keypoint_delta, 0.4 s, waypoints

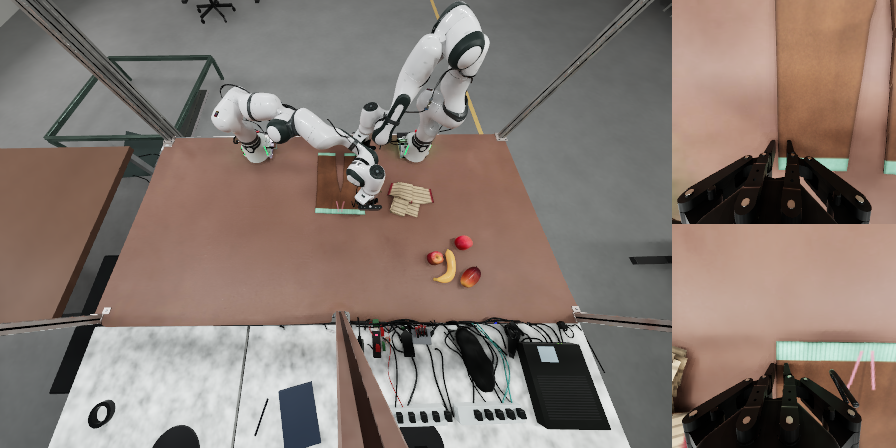R 174 1022 493, -2 100 1, -100 -2 -1, 18. L 173 1020 855, 0 100 -2, -100 0 0, 21. Camera 1040, 0 94 35, 100 0 0

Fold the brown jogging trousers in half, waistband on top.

R500499501482500499517501500 L501501501521500500480500500
